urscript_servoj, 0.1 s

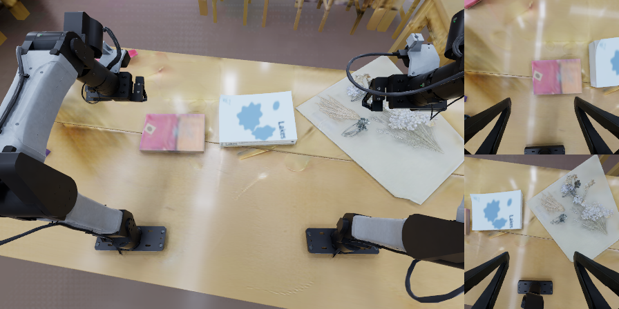R joints -12 76 98 -84 -7 -11, 271 -347 320, 47 2 -88, 2 -100 -2, 98. L joints 1 89 91 -70 1 2, 352 311 240, 38 -2 -92, -3 -100 1, 98. Camera -79 3 730, 46 1 -89, 1 -100 -1
servoj([-0.2123, 1.3297, 1.7074, -1.4747, -0.1204, -0.1952]) # right
rq_move(0) # right
servoj([0.0201, 1.5571, 1.5923, -1.2151, 0.0259, 0.0419]) # left
rq_move(0) # left

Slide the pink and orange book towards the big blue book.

servoj([-0.0193, 1.6429, 1.5955, -1.1479, -0.0013, -0.0099]) # left
